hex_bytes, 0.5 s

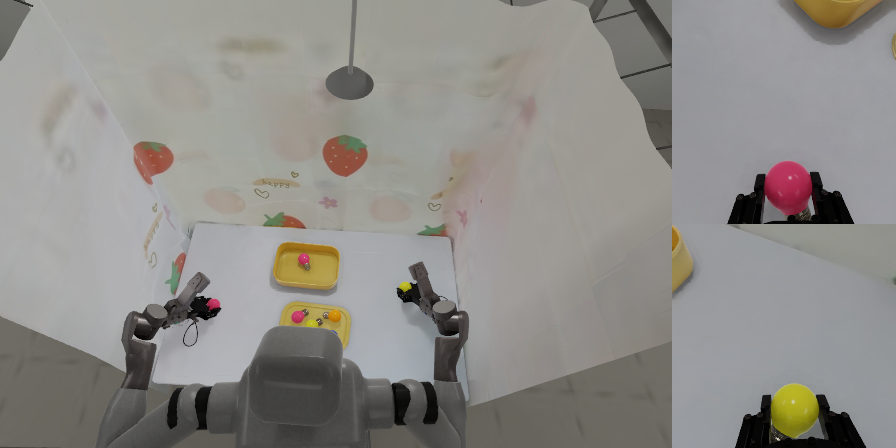R 276 1261 497, -29 72 63, 91 1 41, 42. L -388 1260 429, 41 80 44, 73 -1 -68, 42. Camera 1322, 2 86 52, 100 -2 0

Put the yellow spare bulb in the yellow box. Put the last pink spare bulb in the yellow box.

C00337A32C3080839A8CCDB994CAC84DB7FBC398DB
